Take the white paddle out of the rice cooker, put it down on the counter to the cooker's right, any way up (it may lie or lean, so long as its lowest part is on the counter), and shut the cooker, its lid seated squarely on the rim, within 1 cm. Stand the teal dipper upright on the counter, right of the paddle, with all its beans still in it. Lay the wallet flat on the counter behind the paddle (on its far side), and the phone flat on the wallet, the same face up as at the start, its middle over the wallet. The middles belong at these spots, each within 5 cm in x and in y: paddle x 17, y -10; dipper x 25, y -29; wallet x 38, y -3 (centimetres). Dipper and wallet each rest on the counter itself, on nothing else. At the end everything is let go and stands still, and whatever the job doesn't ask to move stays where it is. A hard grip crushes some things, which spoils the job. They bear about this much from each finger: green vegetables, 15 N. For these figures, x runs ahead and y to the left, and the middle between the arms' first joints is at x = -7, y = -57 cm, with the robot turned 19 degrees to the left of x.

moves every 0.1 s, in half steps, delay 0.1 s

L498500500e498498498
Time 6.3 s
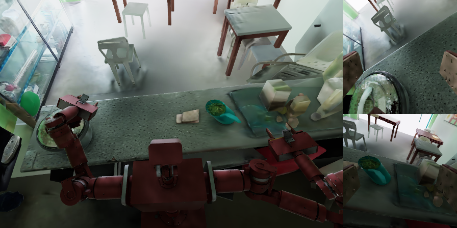C557 R610679345494534594594471516074e666701264 L392680387496561579588540473074e354686358

L496502502496500508500e494490492
L486502505491498516500e485482483
L476504507487496519500e477476475
L466506508481496521500e469472467
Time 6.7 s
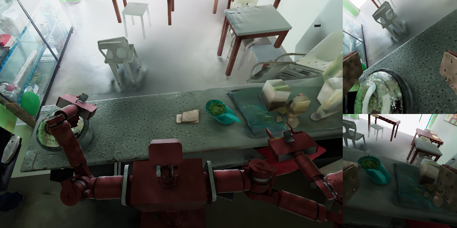C557 R610679345494534594594471516074e666701264 L389681388491564576586544473074e351684355

L454508508477494521500e464470458
L442512509475492519500e460470450
L432516509471492517500e458472444
L424520505467492511500e457474440
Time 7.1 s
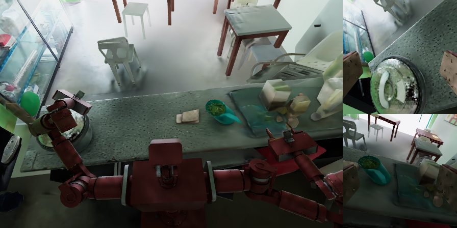C557 R610679345494534594594471516074e666701264 L378683390478574564580551468074e343678346

L416526502468490503500e457478436
L408530500468490495500e457484436
L404532496470490489500e459490436
L404536492473490485500e461496436
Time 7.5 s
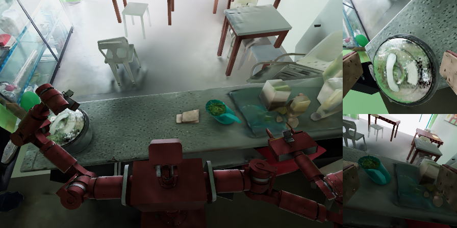C557 R610679345494534594594471516074e666701264 L359689391475587543582542462074e334675333

L406542490477492479500e465502440
L410544488483492475500e465508442
L415546486487494473500e468512449
L425544487489494473500e474514455
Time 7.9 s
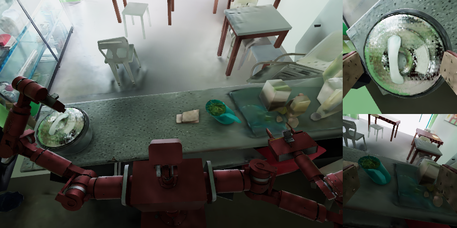C557 R610679345494534594594471516074e666701264 L340699389488595528590523462074e326676321

L435544487493494476500e480512463
L446540490497496478500e481514469
L456532490497496482500e487512477
L470524493499498486500e491508486
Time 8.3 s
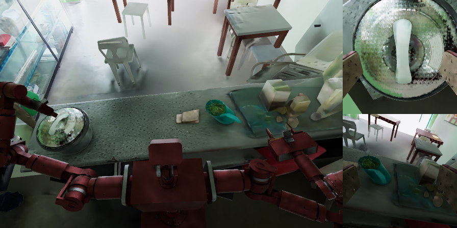C557 R610679345494534594594471516074e666701264 L326708386504597523594505465074e322679313

L484514497500500492500e494504490
L494504500e500500498
hold
hold
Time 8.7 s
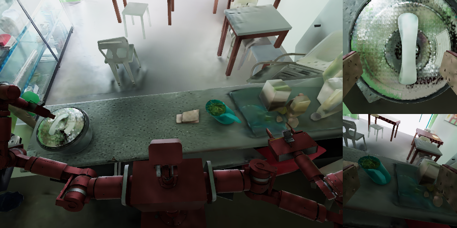C557 R610679345494534594594471516074e666701264 L323711385509597523594500466074e321680311

hold
hold
L508518498488500505486
L512538497476500509486
L514554497471500511495
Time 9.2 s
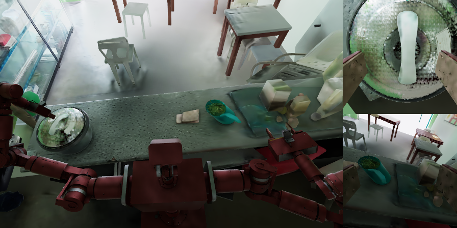C557 R610679345494534594594471516074e666701264 L324713385506598518594500466064e321680313

L516562497471500511500
L510556496480500507500
L506546498490500504500
L502540498
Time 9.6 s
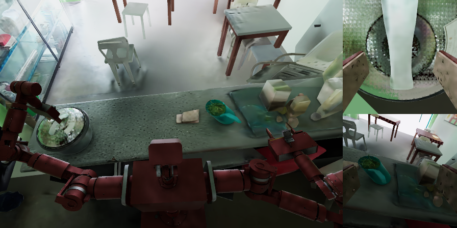C557 R610679345494534594594471516074e666701264 L326724385500600501594500465061e324679318

L500538498
L500522500
L500506500
hold
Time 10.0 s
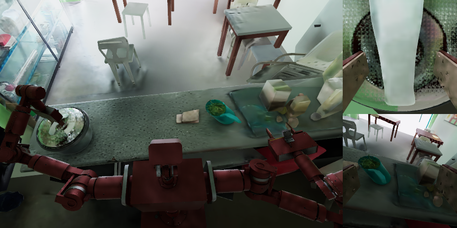C557 R610679345494534594594471516074e666701264 L326730384501600500594500466061e322682318

hold
L500500500498500502460
L500500500498500502460
L500500500500500500463
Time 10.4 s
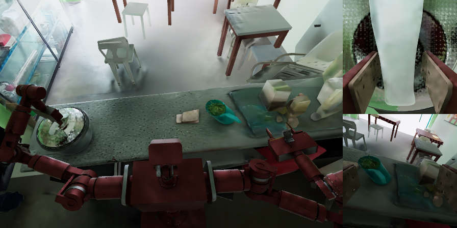C557 R610679345494534594594471516074e666701264 L326730385500600500594500465031e323682318

L500500500500500500475
L500500500500500500477
L500500500500500500477
L500500500500500500477
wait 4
L502474502
L504446502
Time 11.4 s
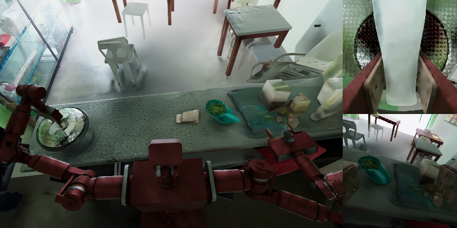C557 R610679345494534594594471516074e666701264 L326729384500600500594500466024e323681319

L531440521
L558444541
L582470558
L593496566
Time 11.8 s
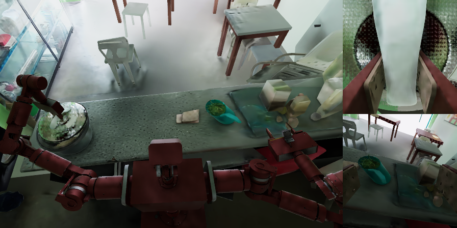C557 R610679345494534594594471516074e666701264 L334719390500600499594500466024e330673325

L597504568
L597504568
L597504568
L599504570
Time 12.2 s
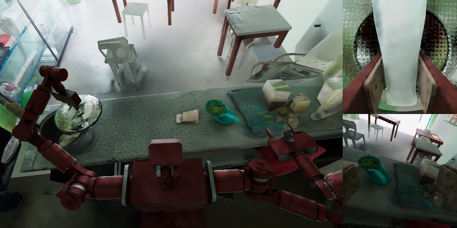C557 R610679345494534594594471516074e666701264 L355719405500600499594500466024e344667339

L599504570
L599504568
L599508568
L599512568
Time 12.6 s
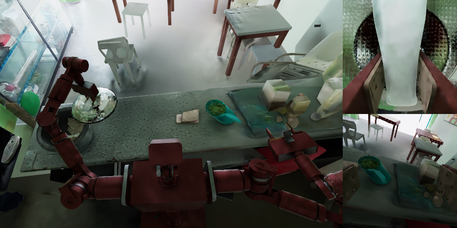C557 R610679345494534594594471516074e666701264 L375719420500600500594500466024e364667353

L593532562
L590552558
L568582545
L551606530
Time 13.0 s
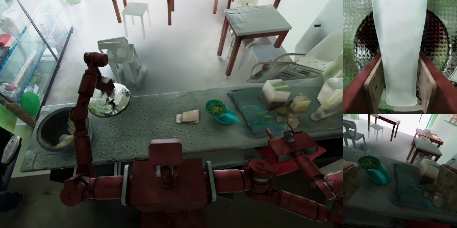C557 R610679345494534594594471516074e666701264 L394727433500600500594500466024e388676365

L521614515
L508616504
L500614500
L498612500
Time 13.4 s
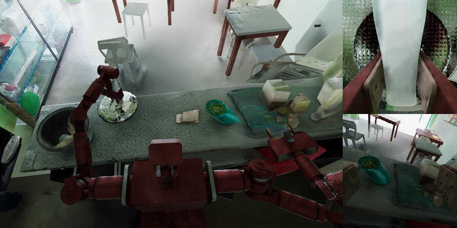C557 R610679345494534594594471516074e666701264 L399752436500600499594500466024e383683368

L498586500
L500560498
L500542498
L498532500
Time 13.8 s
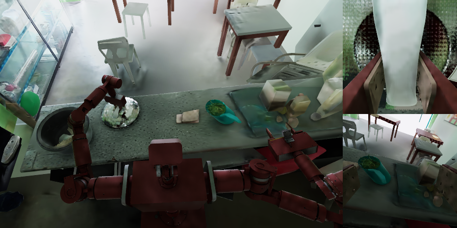C557 R610679345494534594594471516074e666701264 L399768435500600499594500466024e379689368

L498518502
L500506500
hold
hold
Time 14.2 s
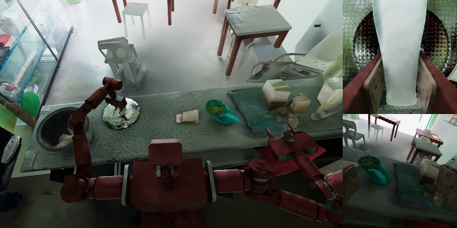C557 R610679345494534594594471516074e666701264 L399771436500600499594500466024e378691369

hold
hold
L500500500500500500532
L500500500500500500532
L500500500500500500519
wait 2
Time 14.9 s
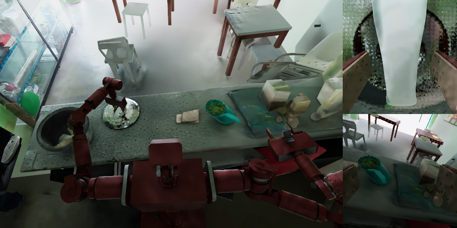C557 R610679345494534594594471516074e666701264 L399771436500600499594500466055e378690369

hold
L500474500
L500448500
L492426496502492500500
L485414487502484500500
L465404472506466500500
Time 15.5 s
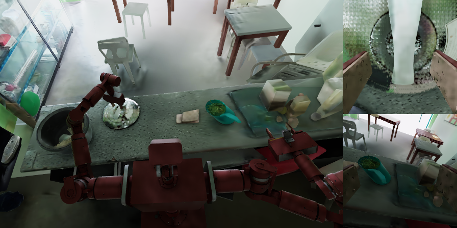C557 R610679345494534594594471516074e666701264 L397760435499600500595501470055e377685366

L450402460508450500500
L442400455510446500500
L440400453510444500500
L432412447510442500500
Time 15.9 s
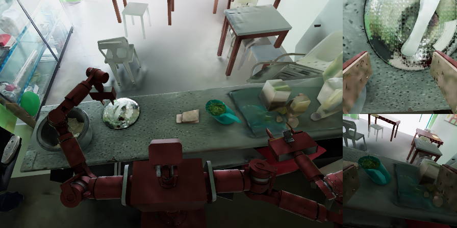C557 R610679345494534594594471516074e666701264 L388739426499600505600501507055e364671356

L427424441510440502500
L419444434510440504500
L413460430510440504500
L407478426508440504500
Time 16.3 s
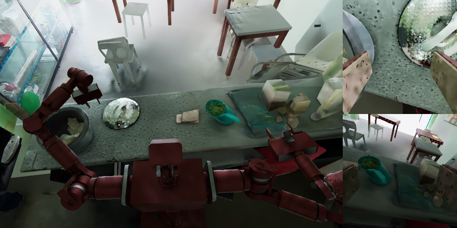C557 R610679345494534594594471516074e666701264 L372726413493599510586501551055e351661341

L405490424506442506500
L405492422506442506500
L407492422506442506500
L409494426506442506500
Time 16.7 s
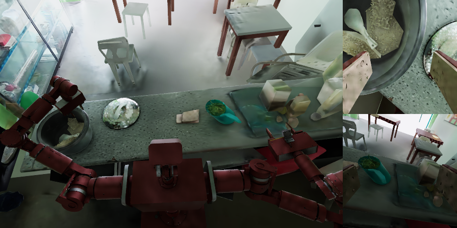C557 R610679345494534594594471516074e666701264 L352723397484598509555501583055e338661325

L411494428506444506500
L432494443504458504500
L454496460502472502500
L477498481502486502500
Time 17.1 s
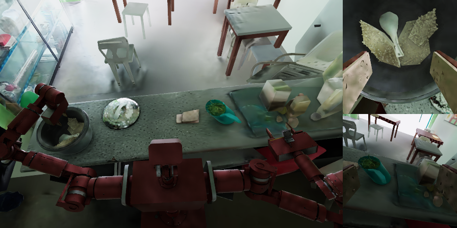C557 R610679345494534594594471516074e666701264 L336722383478597505522500598055e329665315

L494500496
hold
hold
hold
L506526500498500492487
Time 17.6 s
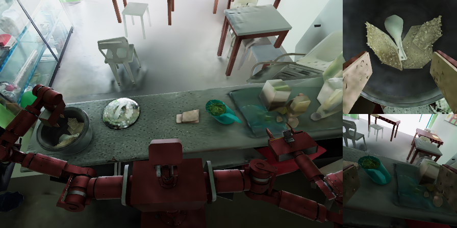C557 R610679345494534594594471516074e666701264 L334722382477597504518500598055e328666313

L512550501497498486487
L518584499495496476495
L524608499495496470500
L518606499495496476500
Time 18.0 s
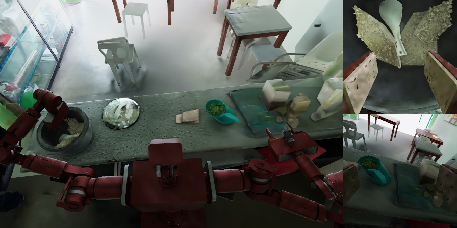C557 R610679345494534594594471516074e666701264 L337735382489599502517499599043e324672313

L512594499497498482500
L506582498498498490500
L502576500
L500554500
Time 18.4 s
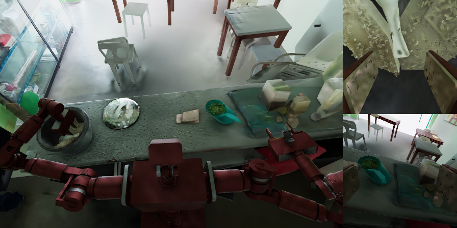C557 R610679345494534594594471516074e666701264 L339754382501600500515499599043e320683313

L500536498
L500528498
L500528500
L500516500
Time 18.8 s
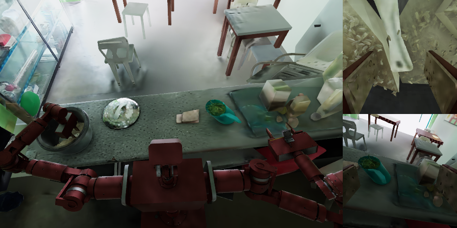C557 R610679345494534594594471516074e666701264 L339762382501600500515500599043e319686314

L500504500
hold
hold
L500500498500500500460
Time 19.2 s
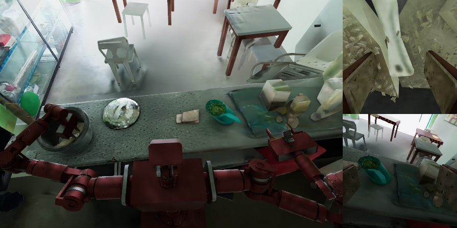C557 R610679345494534594594471516074e666701264 L339763382501600500515500599043e319687314

L500500500500500500460
L500500500500500500482
hold
hold
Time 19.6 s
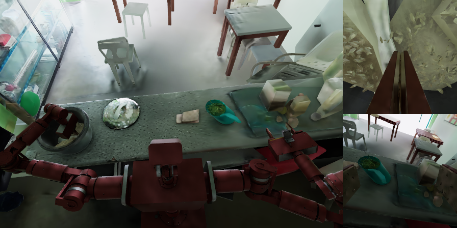C557 R610679345494534594594471516074e666701264 L339763382501600501515499599000e319687314

hold
hold
hold
hold
